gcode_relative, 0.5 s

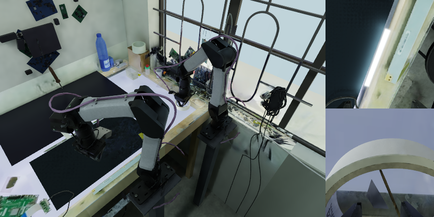R 247 -238 17, 0 1 -100, 12 -99 -1, 27. L 189 351 157, -1 0 -100, -94 -34 1, 39. Camera -330 493 856, 52 -51 -69, -70 -72 0

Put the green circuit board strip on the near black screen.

T1 G91 G1 X9.8 Y-9.0 Z36.6 A-2.2 B-0.4 C0.2 S25.5
T2 G91 G1 X0.0 Y0.0 Z0.0 A0.0 B0.0 C0.0 S39.1
